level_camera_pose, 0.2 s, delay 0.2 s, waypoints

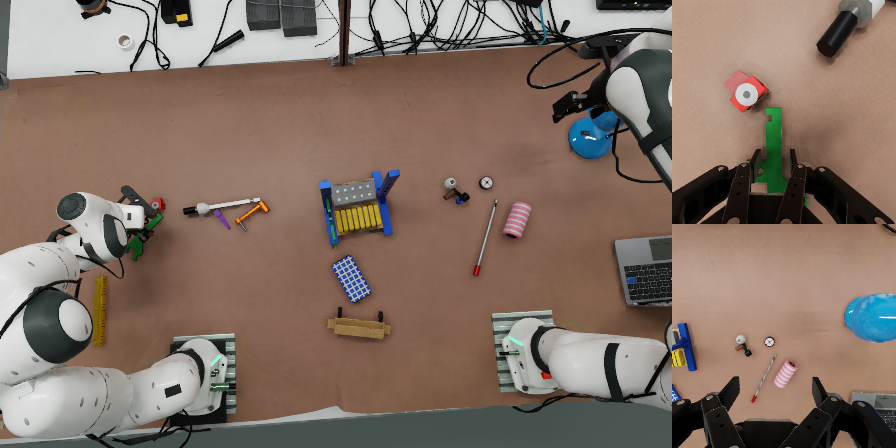R 558 815 369, 0 100 -7, 99 0 11, 88. L -625 1181 152, -1 100 -1, 73 0 -68, 40. Camera 1203, 0 99 14, 100 0 0
R639704342500600493599500511088 L344795288499600499573500432040

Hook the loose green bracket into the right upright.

L344797289500600499574500432040
